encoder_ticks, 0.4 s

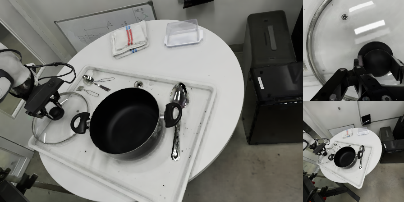R joints 19 46 9 -128 13 175 -77, 433 242 72, -3 11 -99, -100 1 3, 46. Camera 358 -449 615, 38 48 -79, 48 -83 -27
2263,2572,2146,592,2196,4039,1170,46

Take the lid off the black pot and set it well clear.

2246,2577,2164,584,2196,4064,1157,5
